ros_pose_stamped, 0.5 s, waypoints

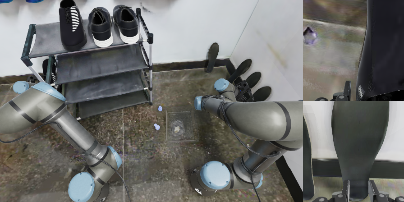R 432 -675 139, 0 -79 -61, -100 -2 4, 32. L 705 721 73, 60 7 -80, 18 -98 4, 31. Camera -111 -9 1007, 57 -4 -82, -8 -100 -1
right_pose: {position: {x: 0.4321, y: -0.6749, z: 0.1390}, orientation: {x: 0.648, y: -0.621, z: 0.303, w: 0.319}}
right_gripper: {position: 0.0318}
left_pose: {position: {x: 0.7051, y: 0.7206, z: 0.0726}, orientation: {x: -0.944, y: -0.091, z: -0.317, w: 0.009}}
left_gripper: {position: 0.0312}

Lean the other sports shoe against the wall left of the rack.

right_pose: {position: {x: 0.4319, y: -0.6749, z: 0.1389}, orientation: {x: 0.648, y: -0.622, z: 0.303, w: 0.319}}
right_gripper: {position: 0.0311}
left_pose: {position: {x: 0.6538, y: 0.7171, z: 0.1631}, orientation: {x: -0.946, y: -0.058, z: -0.318, w: 0.022}}
left_gripper: {position: 0.0324}
